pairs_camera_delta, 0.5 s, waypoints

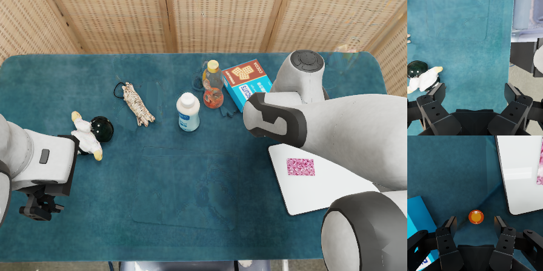R 214 -42 889, 0 35 94, -2 94 -35, 56. L -283 98 560, -2 38 93, -2 93 -38, 85. Camera 867, 2 -36 -93

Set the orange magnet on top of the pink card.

R: position x=-6 y=+7 z=+32 rotation rx=-0.4 ry=-0.2 rz=+0.0 grip=+1 | L: position x=+0 y=+0 z=+0
